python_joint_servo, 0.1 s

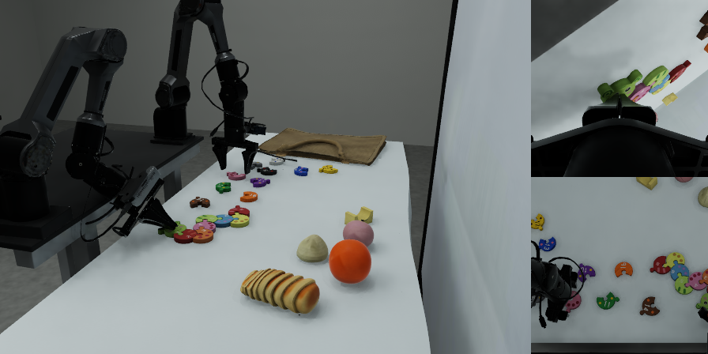R joints 77 134 -14 54 -66 69, 185 -121 23, 76 22 -62, 21 80 55, 0. L joints -12 106 -28 2 16 -91, 203 261 32, 0 0 -100, -98 21 1, 74. Camera 627 -930 459, -25 91 -34, 96 27 0
right.servo_j([1.350, 2.333, -0.243, 0.934, -1.151, 1.209])
right.gripper.move(0.000)
left.servo_j([-0.201, 1.857, -0.481, 0.036, 0.285, -1.593])
left.gripper.move(0.074)

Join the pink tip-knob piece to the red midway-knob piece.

right.servo_j([1.347, 2.318, -0.251, 0.935, -1.107, 1.188])
left.servo_j([-0.198, 1.909, -0.482, 0.040, 0.236, -1.599])
